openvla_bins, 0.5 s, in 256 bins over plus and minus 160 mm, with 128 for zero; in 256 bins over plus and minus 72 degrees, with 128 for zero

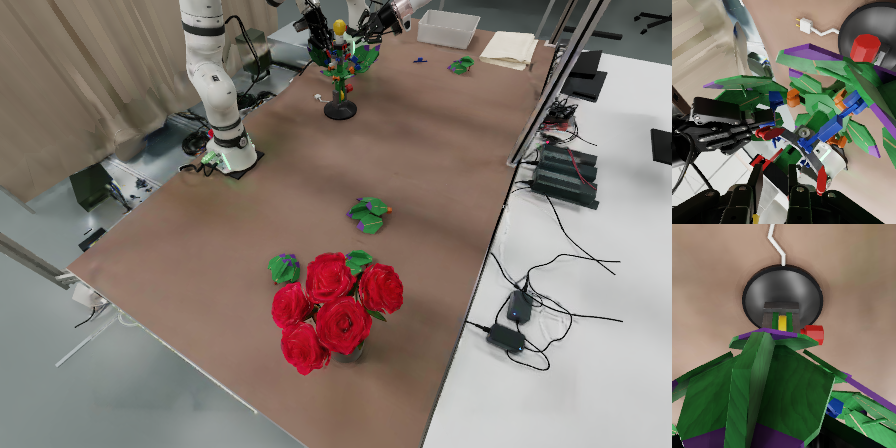R -30 -728 1321, 41 83 37, 75 -54 39, 9. L 82 -754 1253, -84 41 35, 48 87 13, 24. Camera 866, -3 -60 -80

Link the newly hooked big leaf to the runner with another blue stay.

128 128 128 127 128 128 0 128 128 128 128 128 128 70
